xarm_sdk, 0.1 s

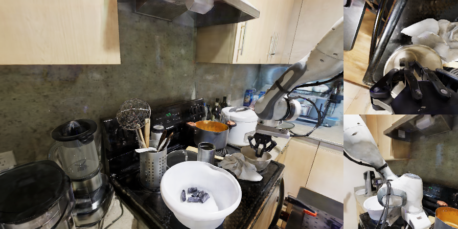R 387 -222 87, 1 4 -100, 90 44 2, 16. Camera 192 677 548, 64 -71 -31, -74 -68 3
arm.set_servo_cartesian([387.1, -222.3, 86.6, 178.6, -2.0, 116.4])
arm.set_gripper_position(172)

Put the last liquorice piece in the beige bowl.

arm.set_servo_cartesian([395.2, -243.1, 71.7, 180.0, 0.0, 116.5])
arm.set_gripper_position(0)
